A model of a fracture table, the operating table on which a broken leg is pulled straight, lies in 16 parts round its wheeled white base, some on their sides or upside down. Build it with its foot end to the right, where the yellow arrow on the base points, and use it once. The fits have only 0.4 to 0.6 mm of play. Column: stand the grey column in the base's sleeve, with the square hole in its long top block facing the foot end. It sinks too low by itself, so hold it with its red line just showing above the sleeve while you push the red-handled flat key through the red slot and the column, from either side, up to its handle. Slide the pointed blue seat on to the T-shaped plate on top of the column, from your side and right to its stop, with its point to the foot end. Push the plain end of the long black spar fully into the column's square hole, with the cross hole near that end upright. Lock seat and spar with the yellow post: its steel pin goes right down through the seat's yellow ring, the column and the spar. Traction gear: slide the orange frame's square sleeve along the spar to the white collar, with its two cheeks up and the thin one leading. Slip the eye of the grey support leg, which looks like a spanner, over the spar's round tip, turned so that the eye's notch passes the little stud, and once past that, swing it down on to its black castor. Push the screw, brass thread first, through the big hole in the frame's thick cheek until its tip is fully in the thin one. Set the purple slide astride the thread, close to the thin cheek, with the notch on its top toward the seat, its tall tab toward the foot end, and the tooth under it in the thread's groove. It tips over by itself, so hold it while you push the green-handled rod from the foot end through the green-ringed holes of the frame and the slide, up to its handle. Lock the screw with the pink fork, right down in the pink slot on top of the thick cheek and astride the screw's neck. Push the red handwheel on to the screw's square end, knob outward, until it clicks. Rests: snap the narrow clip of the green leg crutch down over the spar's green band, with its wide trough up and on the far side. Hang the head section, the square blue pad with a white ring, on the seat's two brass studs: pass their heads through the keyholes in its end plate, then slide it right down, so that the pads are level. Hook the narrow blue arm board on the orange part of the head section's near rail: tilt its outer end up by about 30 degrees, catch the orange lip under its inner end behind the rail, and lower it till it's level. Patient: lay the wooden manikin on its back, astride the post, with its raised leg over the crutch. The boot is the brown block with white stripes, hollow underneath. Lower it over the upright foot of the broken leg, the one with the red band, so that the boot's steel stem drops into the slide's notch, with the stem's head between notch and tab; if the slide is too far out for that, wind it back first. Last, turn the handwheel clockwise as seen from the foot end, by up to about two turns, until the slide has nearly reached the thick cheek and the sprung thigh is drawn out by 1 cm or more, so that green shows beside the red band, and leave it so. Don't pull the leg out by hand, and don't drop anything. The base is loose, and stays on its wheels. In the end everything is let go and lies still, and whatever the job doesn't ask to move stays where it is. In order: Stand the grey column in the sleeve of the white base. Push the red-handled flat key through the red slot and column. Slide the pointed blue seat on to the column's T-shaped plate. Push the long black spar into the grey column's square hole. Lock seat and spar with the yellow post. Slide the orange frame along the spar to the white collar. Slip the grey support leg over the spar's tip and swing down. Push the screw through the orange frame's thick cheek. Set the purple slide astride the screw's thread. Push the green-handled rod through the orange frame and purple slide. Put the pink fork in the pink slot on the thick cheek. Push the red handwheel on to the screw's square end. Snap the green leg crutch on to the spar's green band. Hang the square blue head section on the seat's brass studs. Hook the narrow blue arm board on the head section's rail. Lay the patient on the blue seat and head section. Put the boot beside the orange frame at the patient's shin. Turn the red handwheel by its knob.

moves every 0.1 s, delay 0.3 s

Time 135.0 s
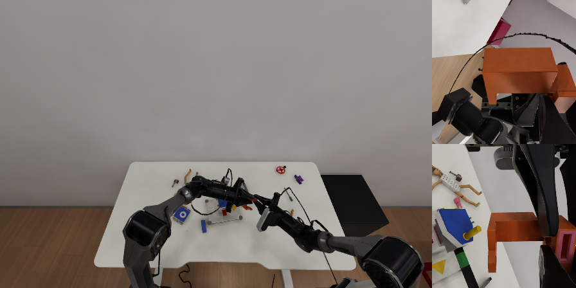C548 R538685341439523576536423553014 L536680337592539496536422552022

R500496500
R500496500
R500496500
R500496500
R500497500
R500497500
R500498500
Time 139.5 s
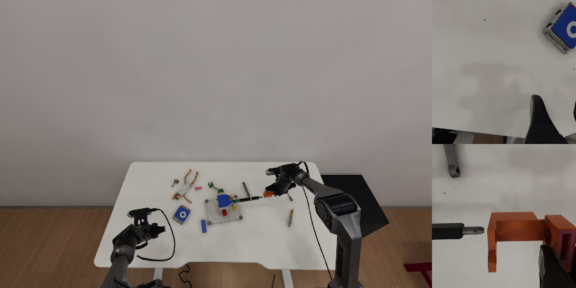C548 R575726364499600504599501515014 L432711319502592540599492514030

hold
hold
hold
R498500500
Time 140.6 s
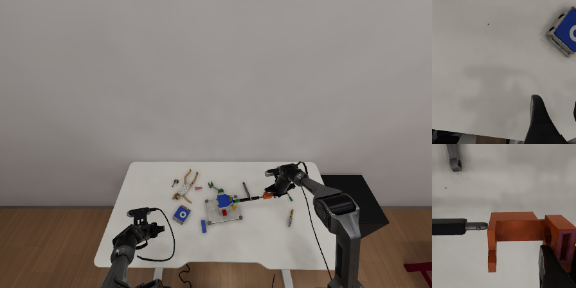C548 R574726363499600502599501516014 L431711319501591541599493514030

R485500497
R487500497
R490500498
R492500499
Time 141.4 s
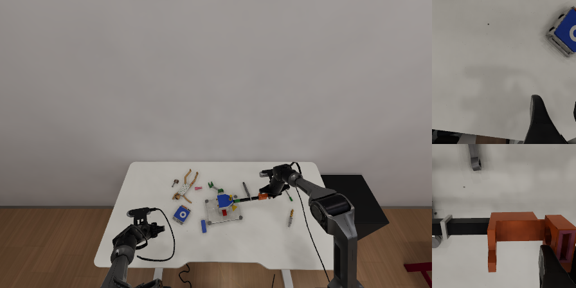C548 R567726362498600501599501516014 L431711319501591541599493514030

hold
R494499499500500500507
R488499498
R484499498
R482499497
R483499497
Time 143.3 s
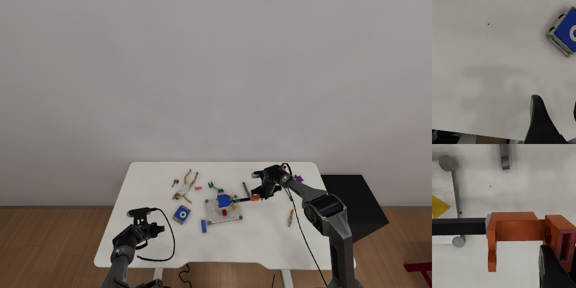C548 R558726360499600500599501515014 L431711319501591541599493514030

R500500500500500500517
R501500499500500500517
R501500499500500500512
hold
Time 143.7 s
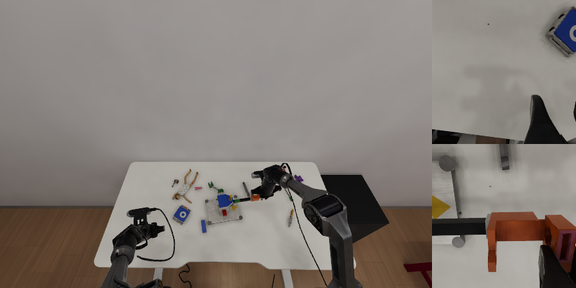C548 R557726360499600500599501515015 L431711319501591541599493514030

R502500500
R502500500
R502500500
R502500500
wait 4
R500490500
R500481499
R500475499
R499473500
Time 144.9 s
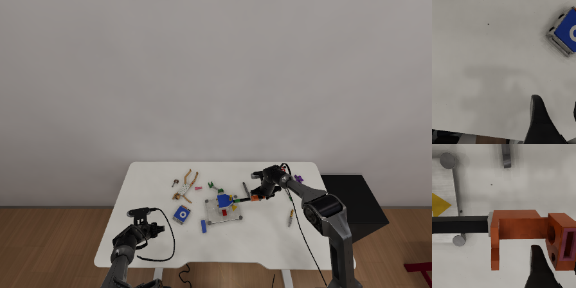C548 R557726360499600500599501516029 L431711319501591541599493514030

R494473512506499501500
R489474523512498503500
R481486538518496504507
R473497550523495504507
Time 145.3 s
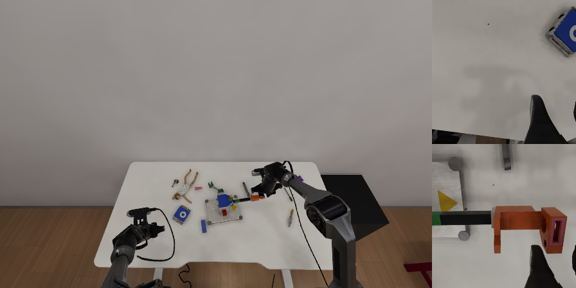C548 R557719360498600502599501516029 L431711319501591541599493514030

R469520552521494503508
R469542547516494502505
R475553536510494501506
R479553528507495500500
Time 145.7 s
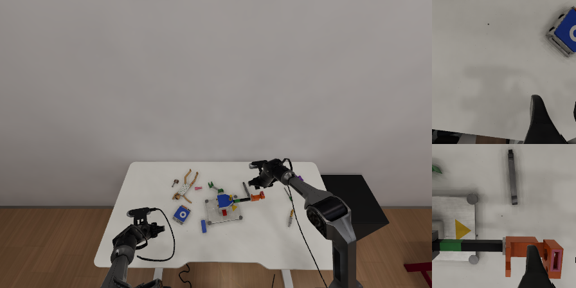C548 R551715372494598520598502519036 L431711319501591541599493514030

R485542521505496500500
R489532516504497500500
R493522512503498500500
R495516510
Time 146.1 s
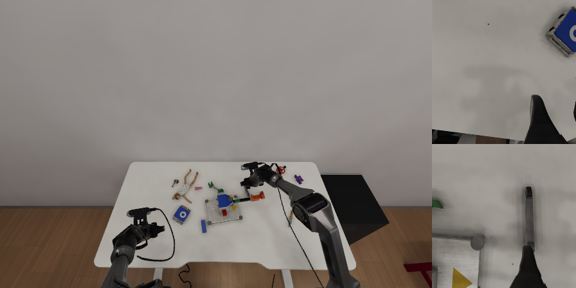C548 R544732382491595530597501524043 L431711319501591541599493514030

R497511508
R497508507
R498505505
R499504504
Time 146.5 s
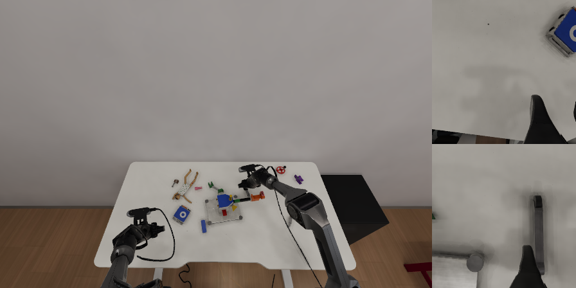C548 R543739385490595531597501526043 L431711319501591541599493514030

R499503504
R499503504
R499503503
R499503503
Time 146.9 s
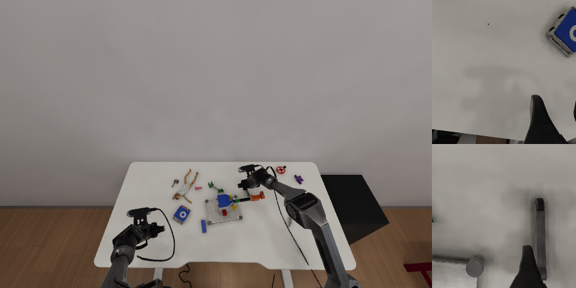C548 R542740386490594532597501526043 L431711319501591541599493514030

R500502502
hold
hold
hold
hold
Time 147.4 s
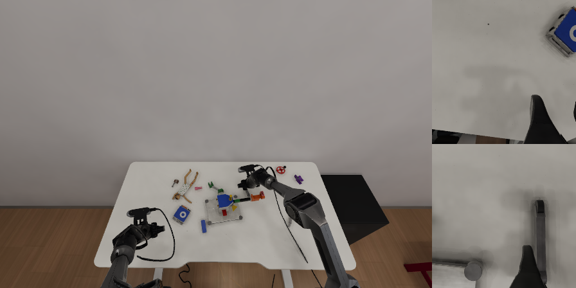C548 R542741387491594532597501526043 L431711319501591541599493514030

R498509503
R497517507
R496524508500500500496
R497526508
R498520507500500500492
R499515506500500500494
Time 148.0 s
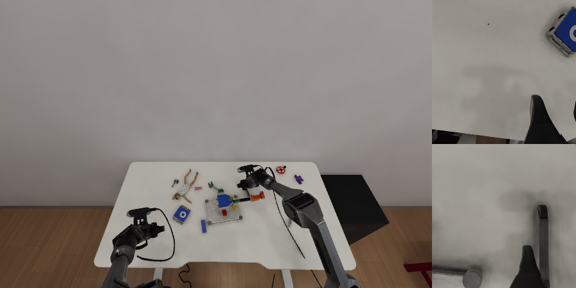C548 R542744388490594533596501526042 L431711319501591541599493514030

R500508504500500500495
R500505503
R500502502500500500490
R501501501500500500491
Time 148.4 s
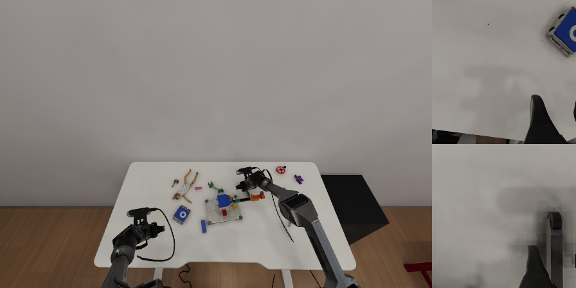C548 R541751390491594532596501527034 L431711319501591541599493514030

R501500500499500500490
R501500500499500499494
R502501500499500499492
R503502498499500499495
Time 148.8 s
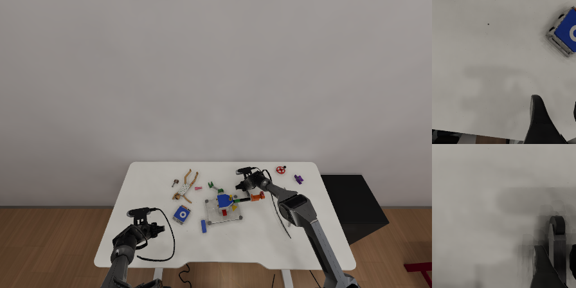C548 R540752391490594533596501527023 L431711319501591541599493514030

R503502498499500499483
R502502498499500500485
R502502498499500500491
R501502498499500500491
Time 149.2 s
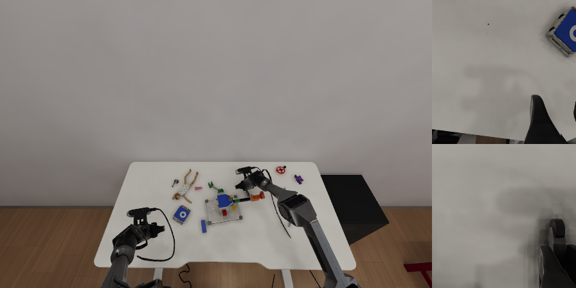C548 R540752391490594533596501527012 L431711319501591541599493514030

R500501497499500500491
R500501498
R500502498
R500501498
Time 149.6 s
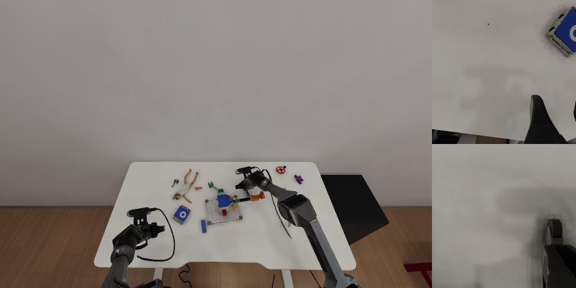C548 R540752391490594533596500527009 L431711319501591541599493514030

R500501498
R501501498
R501501498
R501501498
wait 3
R500489500 L504500502499507502500
R499476500 L507500503497514505500
R493453497501502502491 L514500507495528510500
R485430498504505505491 L520500511494539514500
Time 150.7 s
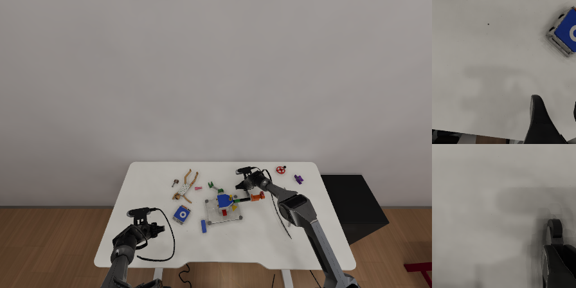C548 R540752391490594532596500527009 L431711319501591541599493514030

R472414495506511509491 L524500512492548517500
R461410487506515513491 L526500512492552519500
R455415475504519515491 L527500512492554521500
R455420467502522516491 L526500512493555521500
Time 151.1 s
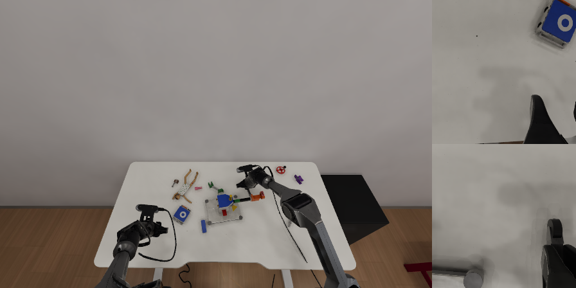C548 R540741388492595529597501524009 L436710322502593538599504484030

R460428465501522516491 L526499513494555522500
R465434465501522515491 L527498514495554523500
R473450470500519512491 L528497515496554524500
R479464473499516509491 L528496516497553524500
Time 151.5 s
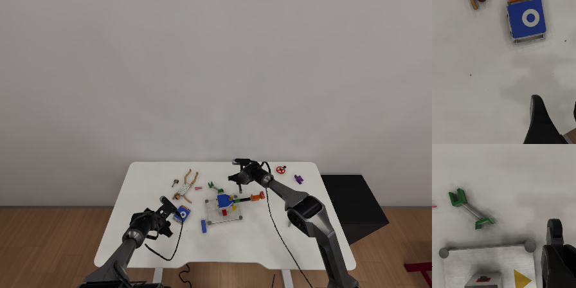C548 R527716378485593533599515503009 L444709326501595531569521431030

R485478481498512506491 L530495516498553525500
R489485486499509504491 L532494517499553526500
R492487493501507503491 L536492517500552527500
R493487497502505503491 L538490517501552528500
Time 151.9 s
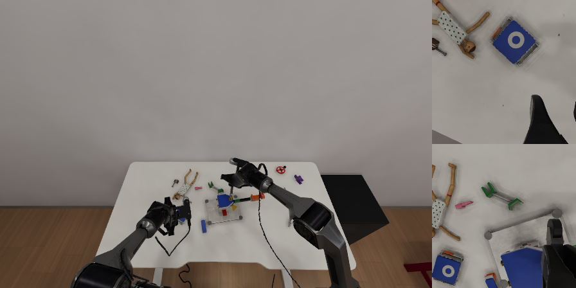C548 R518703367482593533595525482009 L454708331495595530511530405030

R495487501503503503491 L542488517503551528505
R496487503504501503491 L544487516504551529505
R496487505504500502491 L549484515506550529500
R495486506504500502491 L553482514508550530500
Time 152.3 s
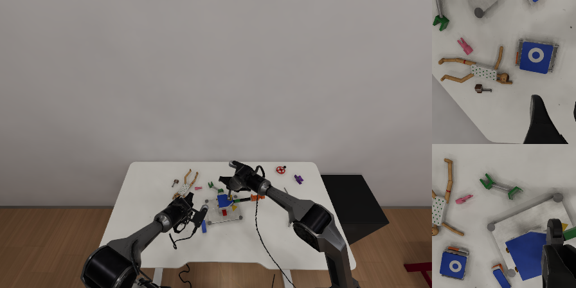C548 R516703363483594531593525474009 L467704337489592538449527418031

R495486506505500503491 L559479510511549530500
R494486507505500503491 L564477507513549531500
R495487506504500503491 L564476502514545529500
R495490505503500502491 L562476498515541528500
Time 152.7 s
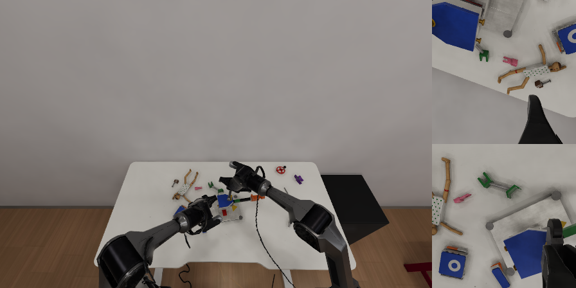C548 R517703362484594531593525473009 L484699342488584553408511463034

R497494503 L549485500513531522500
R498496502 L537492504510523517500
L519501509506512510500
L509507511503506506500
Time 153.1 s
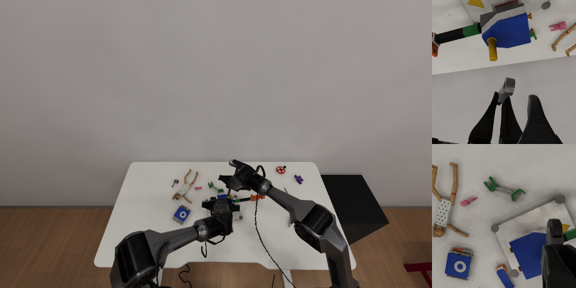C548 R516700363482593533593527474009 L506691342497572569402485512034

L504508510501503503500
L503507509
L502504507
L502502505
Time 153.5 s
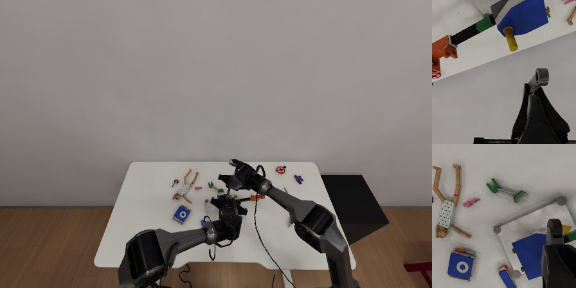C548 R515700364482592534593528475009 L512691344501567574407474525034

L501502503
L502502502
L501502502
L501501502
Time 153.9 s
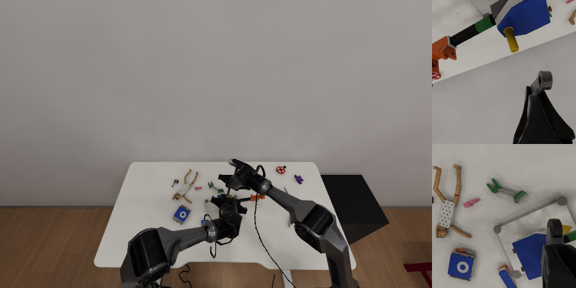C548 R515699364482592534593528475009 L512692345501567574407474525034

hold
hold
hold
hold
L499507507
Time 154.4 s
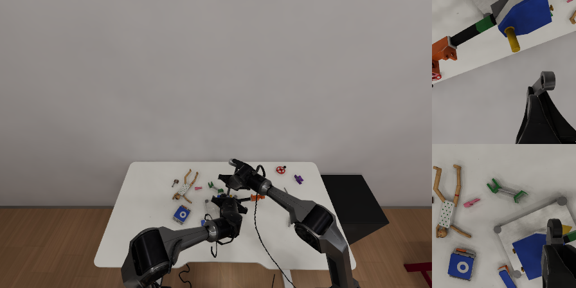C548 R515699364482592534593528475009 L513693346501567574407473525034

L499513514501500501500
L500517518
L500517519
L500513516
L501510512
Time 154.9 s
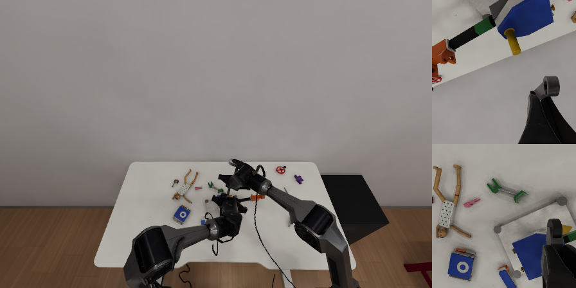C548 R515699364482592534593528475009 L513695348500567574408471527034

L501506508
L501503505
L500501502500499498490
L500500501500499498490
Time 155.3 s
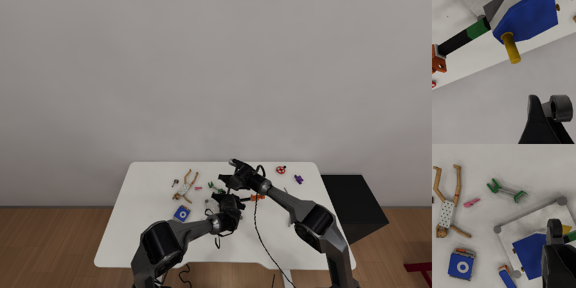C548 R515699364482592534593528475009 L512700353500567574408471526034

L500500500500499499489
L500500500500499499494
L500500500500499499492
L500500500500499499494
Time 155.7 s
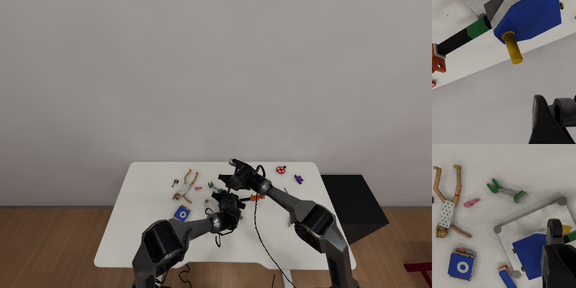C548 R515699364482592534593528475009 L512701354500567574408471526024

L500501500500499499483
L500501500500499500485
L499500500500500500492
L499500500500500500492
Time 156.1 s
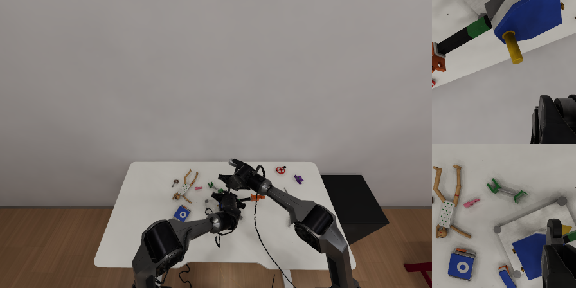C548 R515699364482592534593528475009 L513701354501567574408472526013

L499500500500500500492
hold
R500501500500500500518
R500501500500500500518
R500500500500500500514
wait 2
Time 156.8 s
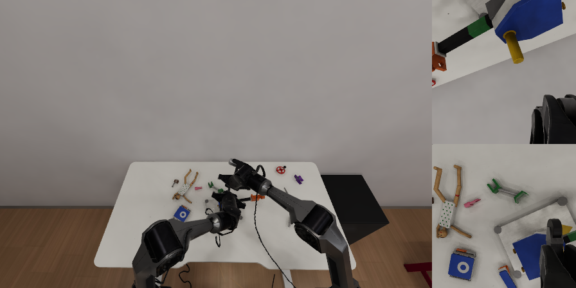C548 R515699364482592534593528475019 L513701354501567574407472526010

hold
R502490496
R504480492
R505467489502498501500
R505458488504496502500
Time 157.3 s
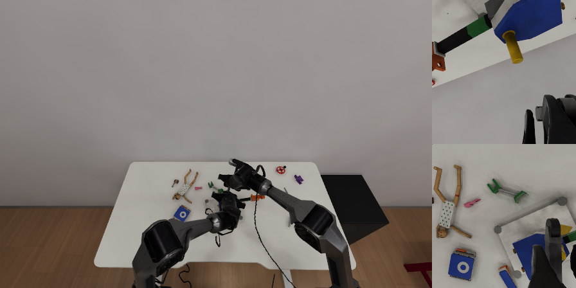C548 R515699364482592534593528475026 L512701354500567574407472525010

R503443491512489506500
R501433494520483508500
R500425495529477509500 L492493506502495498492
R500420496536474510500 L484485512504491495492
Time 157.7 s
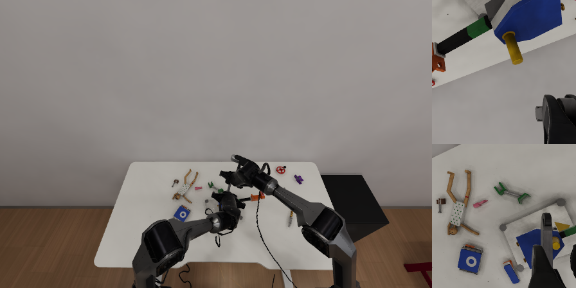C548 R517687362479590538592532477026 L512701354500567574407472525010

R502436496541471505500 L472475519507485492492
R502453497545470499500 L462466525510480490492
R507475498547474492505 L448456528514474487492
R511486497549478488505 L439450530516470485492
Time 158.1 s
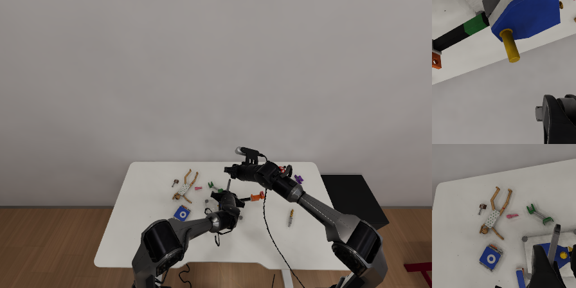C548 R517663360459572556590542513026 L511700356499566575406475522010

R518491494550483485500 L436461525511463479492
R524492492552487483500 L436475519505459474492
R529510492549492478500 L458503508493458468492
R532529494544498475500 L478525498484460464492
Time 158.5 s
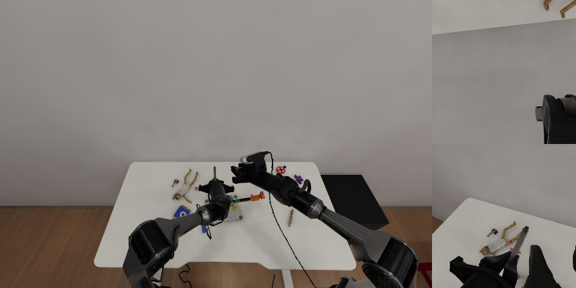C548 R519654358443544570582518555030 L495688365487557581401488493010

R530551496531500473500 L502539491478464460492
R526564498521501473500 L519547487475467458492
R520563499512502477505 L533540490475469456492
R518557498507502481505 L543532493476470455492
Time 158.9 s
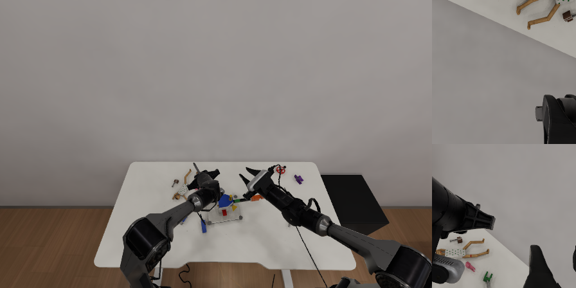C548 R527660354441520579572467562030 L482688370474569568415517450010

R511539503504502487500 L553519499478472453492
R505527508503501492500 L558509504479473452492
R500517512501501496500 L561495512480475450492
R497511513 L563484519482476449492
